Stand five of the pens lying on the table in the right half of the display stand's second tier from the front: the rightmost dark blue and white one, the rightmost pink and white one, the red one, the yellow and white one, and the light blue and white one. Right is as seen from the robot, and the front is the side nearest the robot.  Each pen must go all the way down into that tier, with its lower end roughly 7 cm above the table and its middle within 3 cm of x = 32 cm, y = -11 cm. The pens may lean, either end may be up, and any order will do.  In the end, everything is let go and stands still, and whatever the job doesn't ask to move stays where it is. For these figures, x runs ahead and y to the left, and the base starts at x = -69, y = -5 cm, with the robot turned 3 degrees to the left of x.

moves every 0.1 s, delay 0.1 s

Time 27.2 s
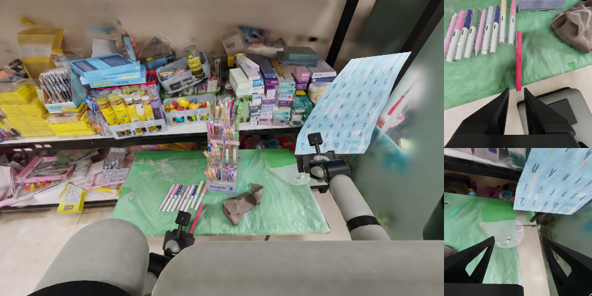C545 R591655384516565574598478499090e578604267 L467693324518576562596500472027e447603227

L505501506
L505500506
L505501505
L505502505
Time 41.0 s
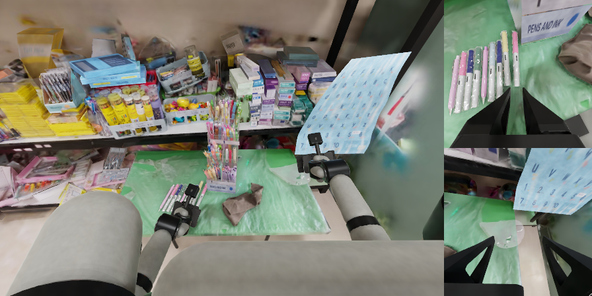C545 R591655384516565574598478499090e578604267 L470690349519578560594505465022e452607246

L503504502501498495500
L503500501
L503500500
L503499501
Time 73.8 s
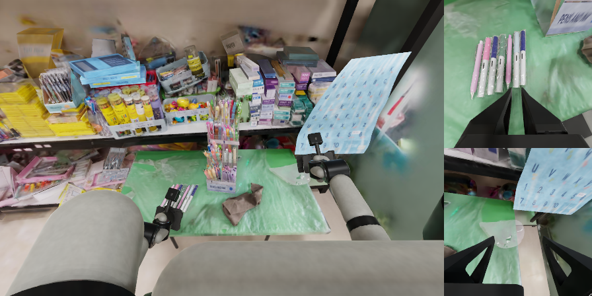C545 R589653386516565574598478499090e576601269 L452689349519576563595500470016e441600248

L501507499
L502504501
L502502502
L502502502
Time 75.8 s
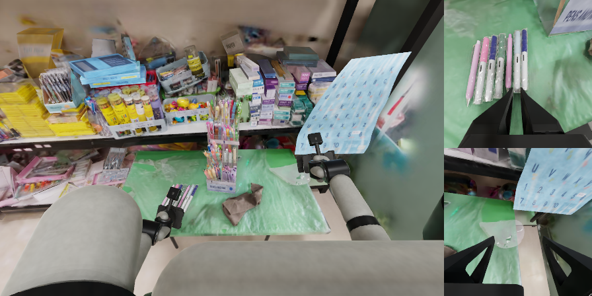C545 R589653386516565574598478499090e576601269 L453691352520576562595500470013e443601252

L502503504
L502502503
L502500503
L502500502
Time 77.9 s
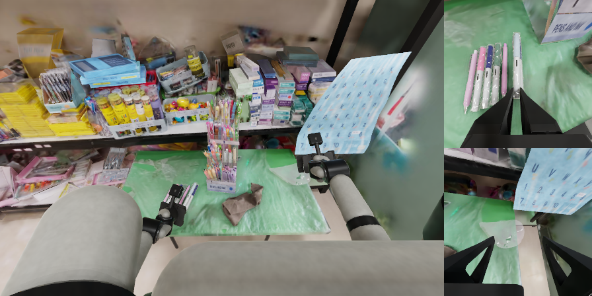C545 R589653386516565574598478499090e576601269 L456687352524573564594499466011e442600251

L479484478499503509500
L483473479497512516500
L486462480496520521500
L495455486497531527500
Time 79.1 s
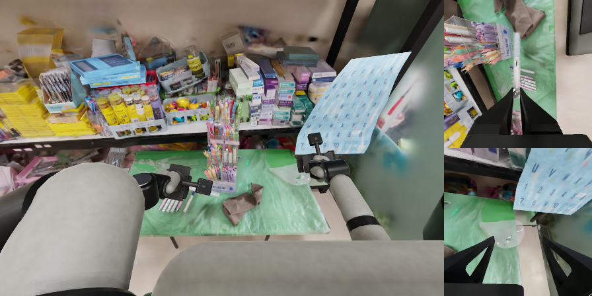C545 R589653386516565574598478499090e576601269 L470638348514590541472543414011e413563262

L550446537511523520500e519502539
L549447543513516520500
L546451546513511521500
L549461541511509522500
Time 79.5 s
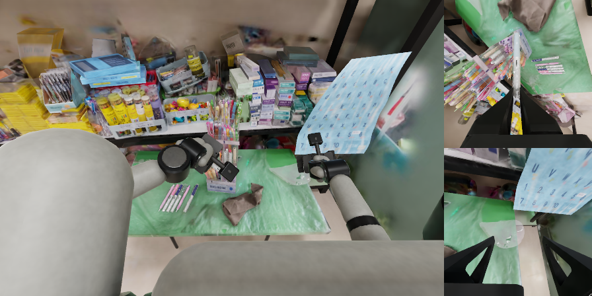C545 R589653386516565574598478499090e576601269 L488619362499586551436539434011e421565277

L545465542510508523500
L538472542509507522500e544490547
L533477539508507522500e542483542
L524485533506507520500
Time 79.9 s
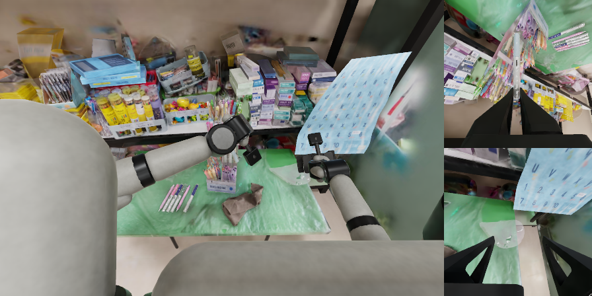C545 R589653386516565574598478499090e576601269 L503610377478576562419521445011e438566294

L519490528504508517500
L511496520502506513500
L507499514501505509500
L505498508501503505500e508488507
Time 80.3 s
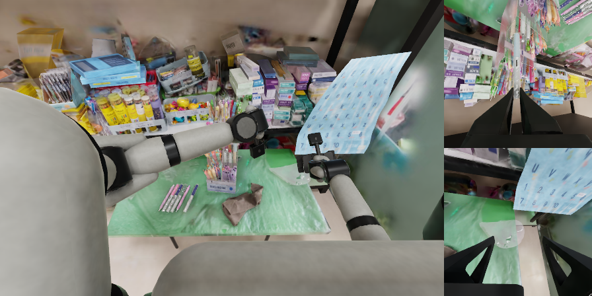C545 R589653386516565574598478499090e576601269 L509607387467567567411504454011e449561303

L503498505501502502500e504488505
L503498503
L502498503
L502500501
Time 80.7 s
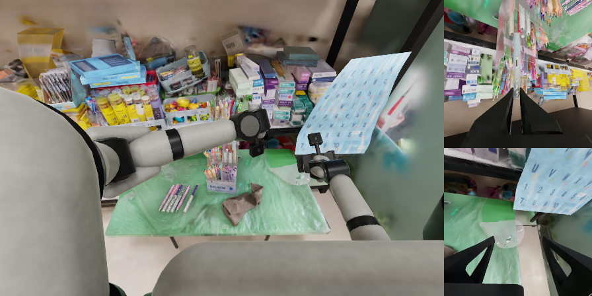C545 R589653386516565574598478499090e576601269 L509607388465564569410499456011e451558305

L502500501
L502500501
L503500500
hold
hold
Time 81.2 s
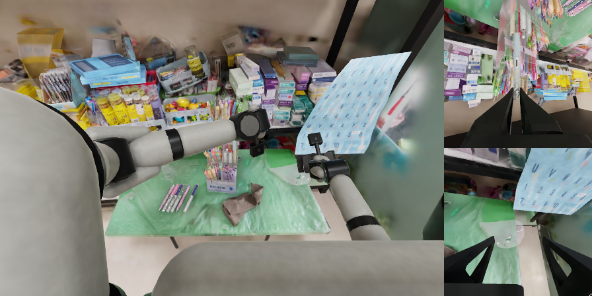C545 R589653386516565574598478499090e576601269 L510607389466564569410500456011e451558305

hold
L501502501
L501505502
L500511502
L499514501
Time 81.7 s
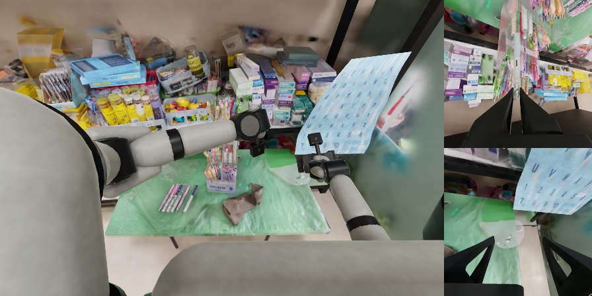C545 R589653386516565574598478499090e576601269 L510607389467565569410501456011e451558305

L500518500
L500521499e505503500
L501523498e506504500
L500523499
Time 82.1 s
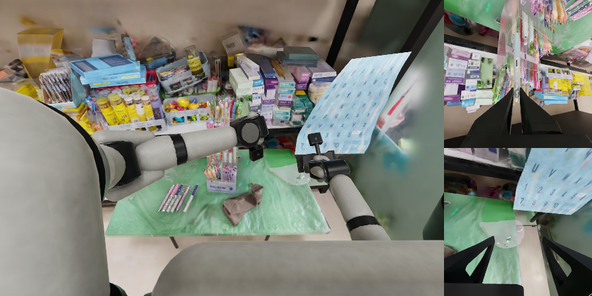C545 R589653386516565574598478499090e576601269 L510614389467565569410501456011e453560305

L501522501
L500526500
L500530498
L501530498
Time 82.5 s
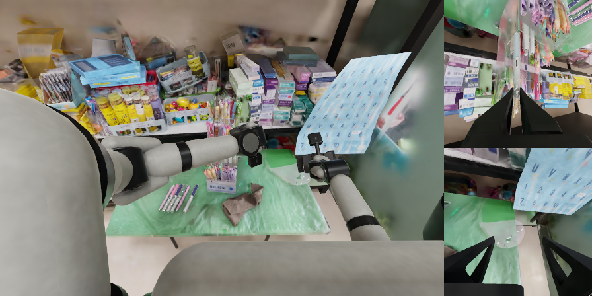C545 R589653386516565574598478499090e576601269 L510623390467564569410501455011e456563304

L502529498
L502529498
L502528497
L502527497
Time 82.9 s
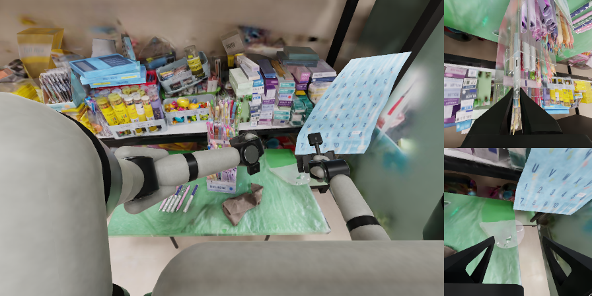C545 R589653386516565574598478499090e576601269 L510634390466565569411501455011e459568303

L502522498499500501500
L502519499
L502513500
L501511500
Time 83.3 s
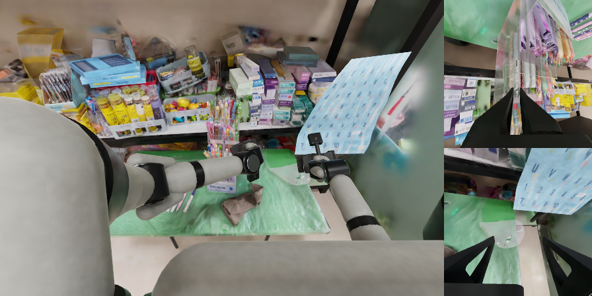C545 R589653386516565574598478499090e576601269 L510642389466565568410499456011e463572302

L500507501
L499504501
hold
hold
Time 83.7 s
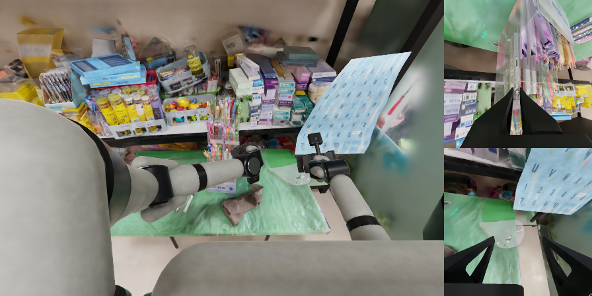C545 R589653386516565574598478499090e576601269 L511645389466565568410499456011e465573302

hold
hold
hold
hold
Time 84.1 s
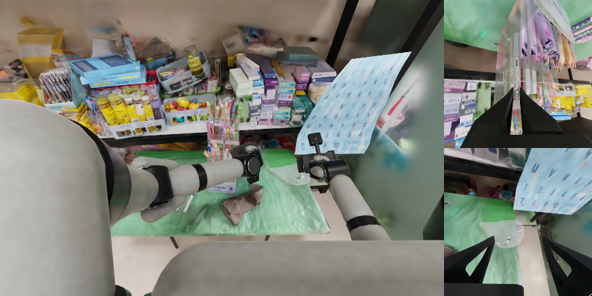C545 R589653386516565574598478499090e576601269 L510645389466565568410499456011e465573302

L500500500500500500514
L500500500500500500511
L500500500500500500507
hold
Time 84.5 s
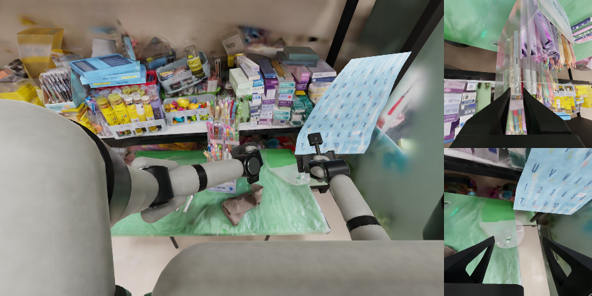C545 R589653386516565574598478499090e576601269 L510645389466565568410499456022e465573302

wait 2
L501498497
L502496494
L503491489
L501487486
L504483480
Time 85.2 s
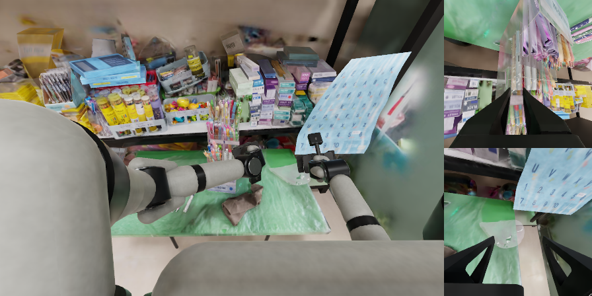C545 R589653386516565574598478499090e576601269 L512642387467565568410501456022e463573301

L506478478
L508479476
L507482476
L503486480
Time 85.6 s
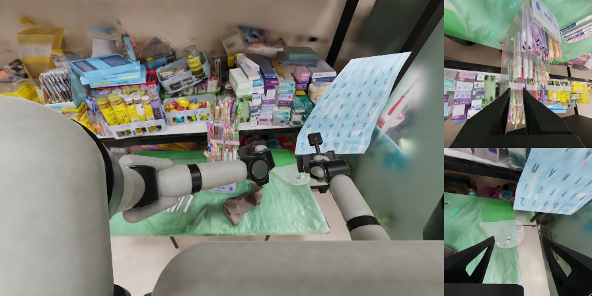C545 R589653386516565574598478499090e576601269 L516634380467565569410501456022e459571301

L503487483
L501491487
L500494489
L497499493e499491503
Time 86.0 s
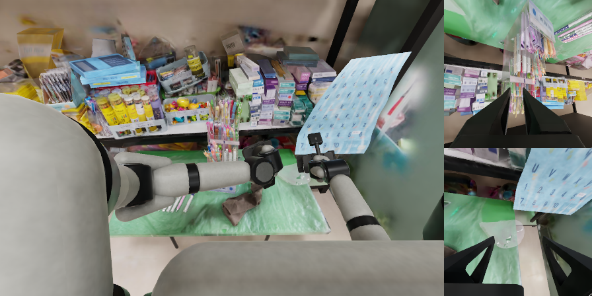C545 R589653386516565574598478499090e576601269 L519628374467565569410501456022e457569301

L496501495e499492503
L497500498
L497501499
L497501499
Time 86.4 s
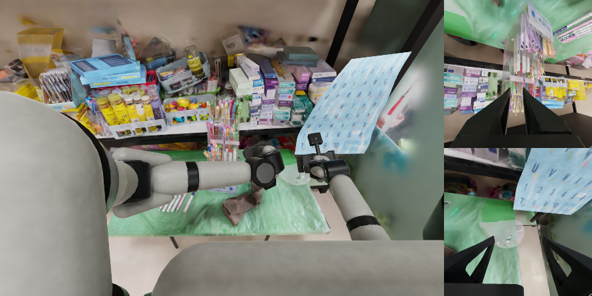C545 R589653386516565574598478499090e576601269 L519627372467565569410501456022e457568302

L497501498
L497502498
L497501499
L497501499
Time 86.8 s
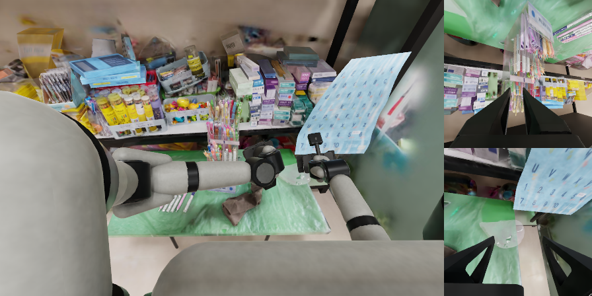C545 R589653386516565574598478499090e576601269 L519627372467565569410501456022e457568302

L497501499
L497502498
L497502498
L497502498
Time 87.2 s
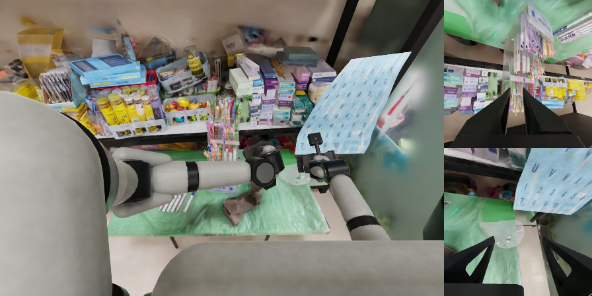C545 R589653386516565574598478499090e576601269 L519627373467565569410501456022e457568302

L498502498
L497502498
L498501499
L499501498
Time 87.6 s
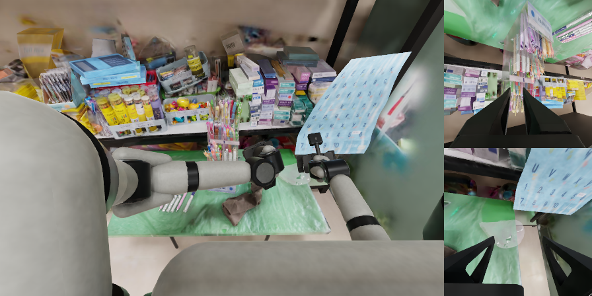C545 R589653386516565574598478499090e576601269 L519627373467565569410501456022e457567302

L499501498
L499502498
L499502498
L499502498
L499501498
L499502498
L499501499
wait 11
done
